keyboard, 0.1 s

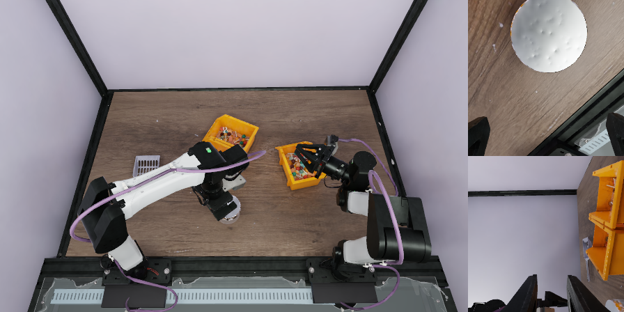R 190 762 482, -83 1 56, 0 100 -1, 21. L -69 818 333, -2 100 -2, 62 0 -78, 87. Camera 965, -1 86 52, 100 1 0

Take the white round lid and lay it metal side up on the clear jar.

-
